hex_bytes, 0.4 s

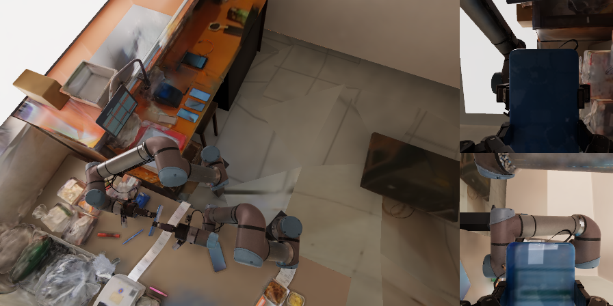R -365 1254 139, 97 6 -24, 5 -100 -2, 76. L -373 1254 101, -96 -9 25, -9 100 3, 76. Camera 1608, 0 93 36, 100 0 0

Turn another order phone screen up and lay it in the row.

8027FE7F5800800800658800800800800800800002
